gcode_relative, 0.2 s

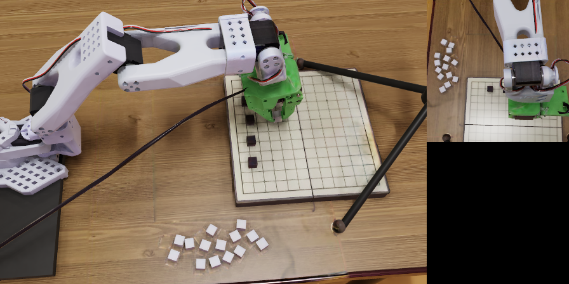R 304 24 33, 22 2 -98, -98 1 -22, 10. Camera 190 -262 526, 4 45 -89, 100 -8 0

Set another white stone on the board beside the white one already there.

G91 G1 X0.5 Y-0.7 Z0.0 A-0.1 B-0.1 C-0.1 S0.0
